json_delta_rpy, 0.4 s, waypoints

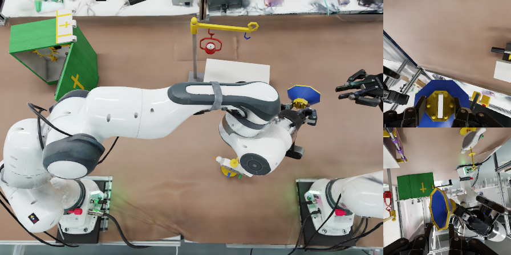R 306 -445 371, -10 97 -21, -99 -7 14, 24. L 271 -313 349, 63 -59 -50, 39 80 -45, 42. Camera -38 26 1051, 32 2 -95, 0 -100 -2

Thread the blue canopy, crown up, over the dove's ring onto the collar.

{"right": {"position": {"x": 0.1, "y": 0.0, "z": 0.2}}, "left": {"position": {"x": -34.2, "y": 39.4, "z": 3.1}, "rotation": {"roll": -9.0, "pitch": 12.6, "yaw": 16.0}, "grip": 0.02}}
